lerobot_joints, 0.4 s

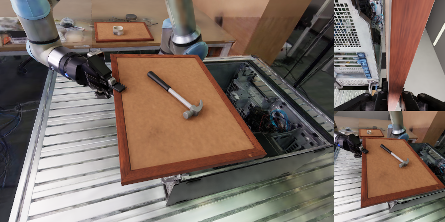R joints 8 -65 103 -39 -33 -88, 287 402 215, -66 75 1, 1 0 100, 17. Camera 301 744 508, -28 -63 -73, -95 29 12
{"j1.pos": 8.2, "j2.pos": -65.0, "j3.pos": 103.0, "j4.pos": -39.1, "j5.pos": -33.4, "j6.pos": -88.4, "grip.pos": 20}

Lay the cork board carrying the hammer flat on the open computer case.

{"j1.pos": 8.9, "j2.pos": -67.5, "j3.pos": 107.6, "j4.pos": -41.1, "j5.pos": -32.6, "j6.pos": -88.5, "grip.pos": 0}
